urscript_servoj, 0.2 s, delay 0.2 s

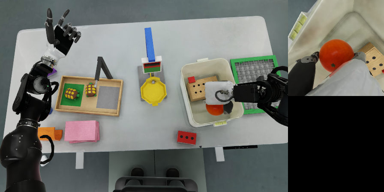R joints 99 -37 -46 81 -120 -14 25, 385 -245 32, -4 -21 -98, 57 80 -19, 68, tips 45 80 228, 54 168 222, 11 109 168, -6 123 161, -22 138 155. L joints -51 20 -50 -27 -4 -26 2, 639 285 235, 62 -51 60, 63 -14 -77, 94, tips -70 60 227, -75 178 213, -16 105 170, 1 120 164, 17 134 159. Camera 160 -10 869, 29 5 -96, 1 -100 -5
servoj([1.7329, -0.6492, -0.7963, 1.4122, -2.0859, -0.2479, 0.4280]) # right
rq_move(73) # right
set_thumb([0.045, 0.080, 0.228]) # right
set_index([0.054, 0.168, 0.222]) # right
set_middle([0.011, 0.109, 0.168]) # right
set_ring([-0.006, 0.123, 0.161]) # right
set_little([-0.022, 0.138, 0.155]) # right
servoj([-0.8930, 0.3414, -0.8684, -0.4642, -0.0621, -0.4559, 0.0413]) # left
rq_move(0) # left
set_thumb([-0.070, 0.060, 0.227]) # left
set_index([-0.075, 0.178, 0.213]) # left
set_middle([-0.016, 0.105, 0.170]) # left
set_ring([0.001, 0.120, 0.164]) # left
set_little([0.017, 0.134, 0.159]) # left

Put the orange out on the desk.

servoj([2.0083, -0.9212, -0.8223, 1.6080, -1.9279, 0.0033, 0.5099]) # right
rq_move(122) # right
